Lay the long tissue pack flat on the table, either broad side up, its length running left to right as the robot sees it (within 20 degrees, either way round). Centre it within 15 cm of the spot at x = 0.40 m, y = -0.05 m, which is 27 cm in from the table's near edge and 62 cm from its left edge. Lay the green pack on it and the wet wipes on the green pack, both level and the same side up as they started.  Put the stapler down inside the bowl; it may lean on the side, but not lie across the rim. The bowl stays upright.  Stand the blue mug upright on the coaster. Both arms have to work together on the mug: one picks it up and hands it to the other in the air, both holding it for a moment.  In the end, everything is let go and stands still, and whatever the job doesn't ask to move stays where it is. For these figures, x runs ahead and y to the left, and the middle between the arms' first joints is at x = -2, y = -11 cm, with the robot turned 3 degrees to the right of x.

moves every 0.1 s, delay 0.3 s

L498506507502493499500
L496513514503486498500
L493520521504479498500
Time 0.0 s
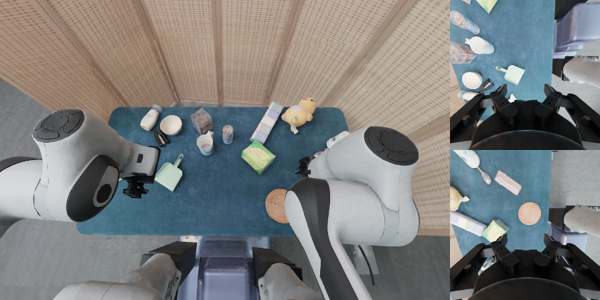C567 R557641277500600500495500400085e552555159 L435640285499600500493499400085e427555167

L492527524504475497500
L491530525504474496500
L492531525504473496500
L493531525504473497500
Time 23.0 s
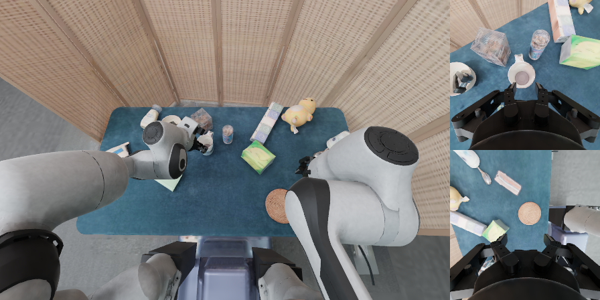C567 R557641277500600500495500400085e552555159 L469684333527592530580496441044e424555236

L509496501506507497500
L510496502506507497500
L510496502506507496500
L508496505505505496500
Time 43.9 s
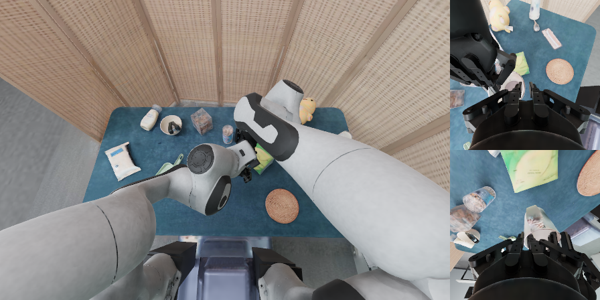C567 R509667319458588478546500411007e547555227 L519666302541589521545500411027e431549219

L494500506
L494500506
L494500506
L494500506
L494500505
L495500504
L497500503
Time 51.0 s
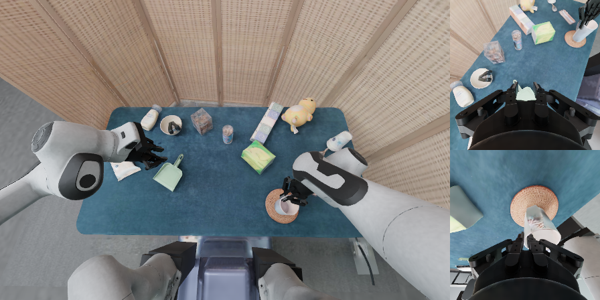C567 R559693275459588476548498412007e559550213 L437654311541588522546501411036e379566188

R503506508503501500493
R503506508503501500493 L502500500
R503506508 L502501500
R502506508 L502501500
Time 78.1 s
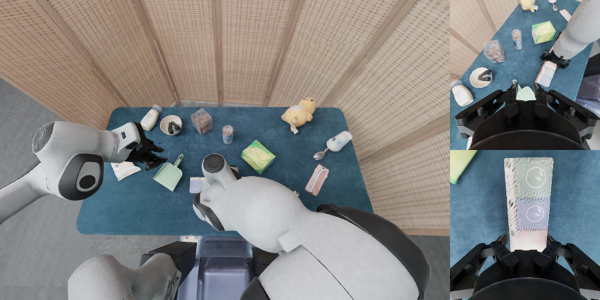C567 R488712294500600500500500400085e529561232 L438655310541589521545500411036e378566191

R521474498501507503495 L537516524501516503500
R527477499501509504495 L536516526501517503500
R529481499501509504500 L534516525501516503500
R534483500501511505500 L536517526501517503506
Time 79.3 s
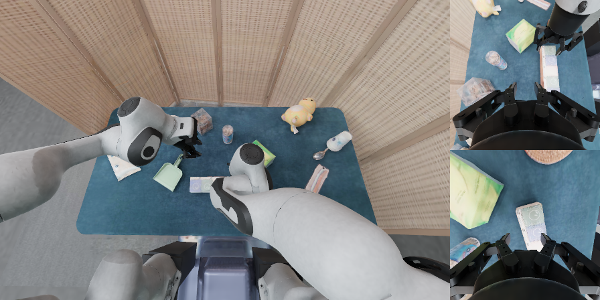C567 R509695299488599505473502404072e543552219 L473668324539592503496505400042e390563231

R539491508505512505492 L535519520499519505500
R540491507504513505492 L537520520498520504500e524524548
R538492507504512505494 L536521519497519503500
R540492508504513505496 L538523519497519503506
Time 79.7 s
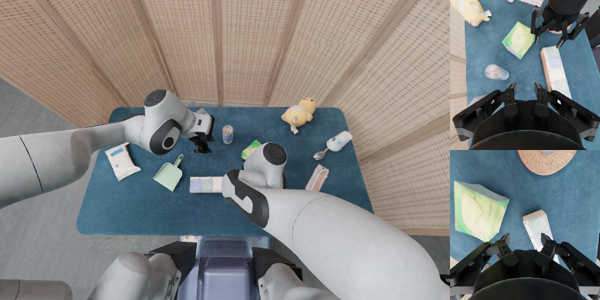C567 R520692302482598510461502408070e546551217 L484672329535593499480506402042e398566243

R541492508504513505500 L539525520497520503506
R539493507504512504500 L538526519497519503500
R539494507504512504500 L539527519497519503500
R539494507504512504500 L541529520497520503500
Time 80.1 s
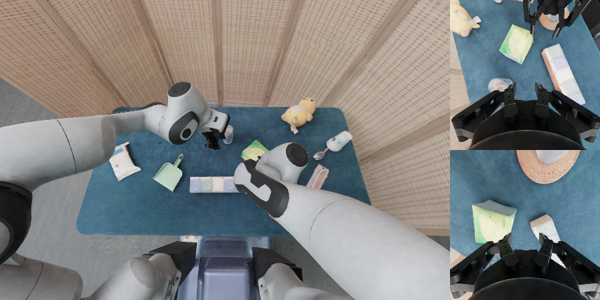C567 R531689306478596515449502414060e549550215 L495676334531595494462506408048e405571254

R536495506503512504500 L538529520496519503500
R533497506503511504493 L536528519496517503500
R528498506502509504493 L531527517496515503500
R523499506502507503495 L525526515497513503500
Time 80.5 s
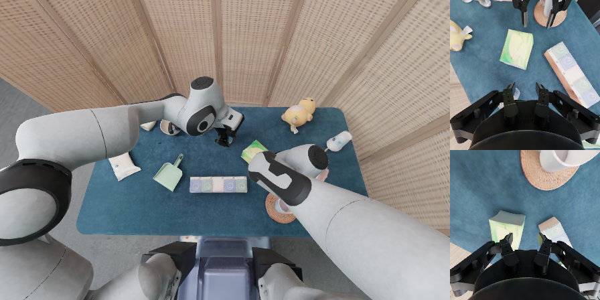C567 R540688308476595520441502420060e551550214 L505679338527596490448505415048e412577263

R519499506502506503500 L520524513497511503500
R514499506501505502500 L515522511497509503500
R512501506501504502500 L513520509497508503500
R510502506501504502500 L511519507498507503500
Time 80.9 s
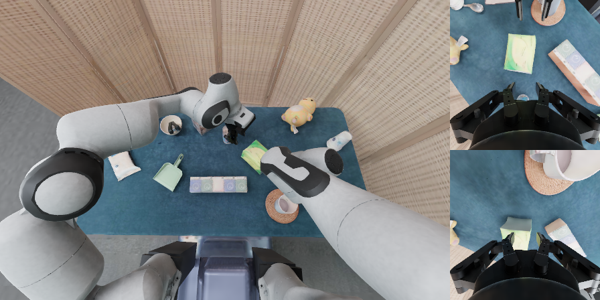C567 R549687309474593525433501426053e553550214 L515683342523596486436504423048e419585270

R510504506501504502500 L510519506498506503500
R511505506500504502500 L509519505498506503500
R512507506500503501500 L509519505498506503500
R511507506500503501500 L508518504497506503500
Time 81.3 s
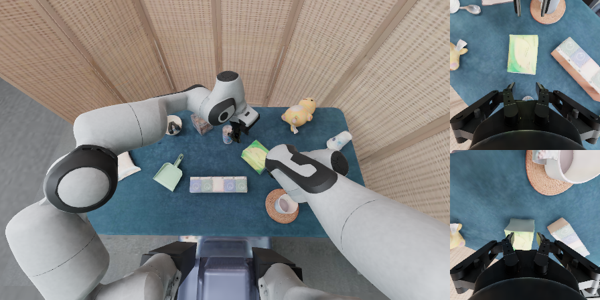C567 R551687310473593527430501428053e553550214 L518684345521596484432503426048e423589273

R509507506 L506517503497505502500
R507507506 L504517502497504502500
R506506506 L502516501498503502500e513510505
R505506505 L501516501498503503500e512508504
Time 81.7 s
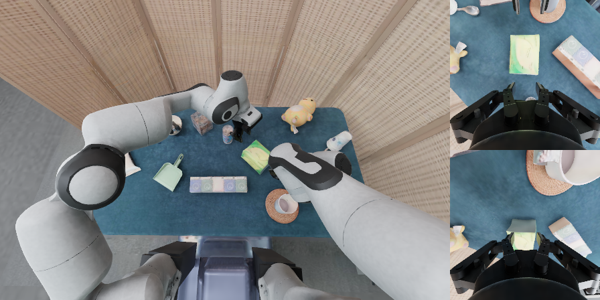C567 R553687310473592528429501430053e553550214 L520685346520596484430503429048e425591274

R505506505 L501515500498502503500
R505506505 L502513499498502502500
R505506505 L502512498498502502500
R505506505 L502512498498502502500
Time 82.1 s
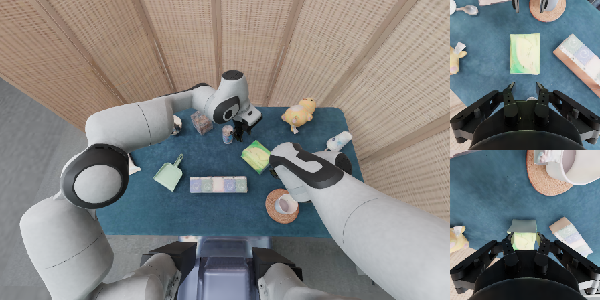C567 R553687310473592529429501430053e553550214 L520686346520597484429502429048e426592275

R505506505 L502512498498502502500
R505505504 L502512498498502502500
R503504503 L501512498498502502500
R501502502 L501512499498502502500
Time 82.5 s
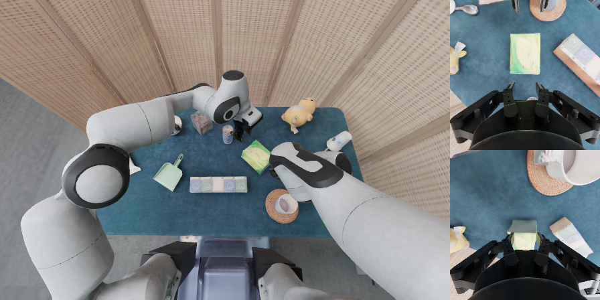C567 R553688310473592529428501430053e553550215 L520686346520597484429502429048e427592275

L501510499498502502500
L502508499498502501500
L501507499
L501508498497501501500
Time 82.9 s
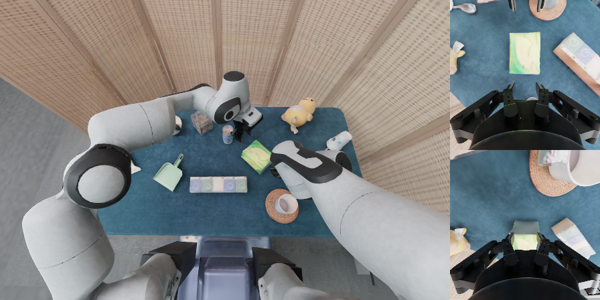C567 R555689311473592528428500431053e553551217 L520687346519597484429502430048e427592275

L501508498497501501500
L501508498497501501500
L501508498497501501500
L501508497497501501500
L501508497497501501500
L502507498
L502506498
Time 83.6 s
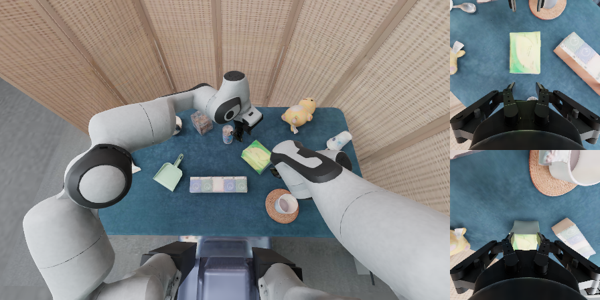C567 R555689311473592528428500431053e553551217 L520687346518597483429501430048e428592275

L502506499
L502506499
L502506499
L502505498
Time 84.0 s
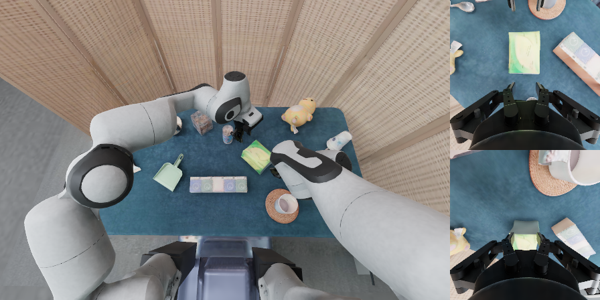C567 R554689311473592528428500431053e553551217 L520688346518597483429501430048e428593275

R500507502 L504513499
R500515505 L507520499
R501525506 L507529499
R501535506 L507535500
R502541506 L506539501
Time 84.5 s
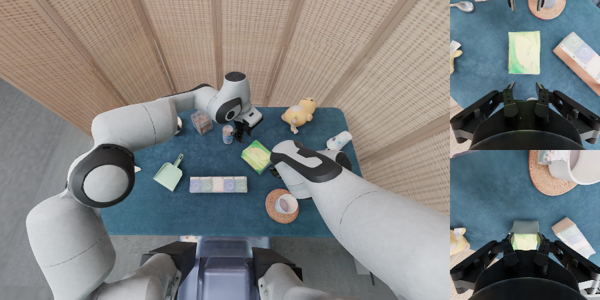C567 R554689311472592529428500431053e553551219 L521690346518597482428500430048e429594276

R501544506 L506540504
R501540506499500497500 L506536505
R503535506499500497500 L505531506503501498500
R500525508499500497500 L508521502503501498500
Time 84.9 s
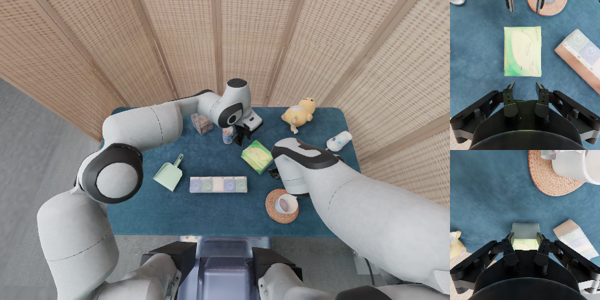C567 R553697312471591529428499431053e552554225 L521699344517596479428497430048e431598278

R498516511 L511512498503501499500
R495509513 L513506495503500499500
R493505514 L514503492503500499500
R496505510 L511503494503499500500
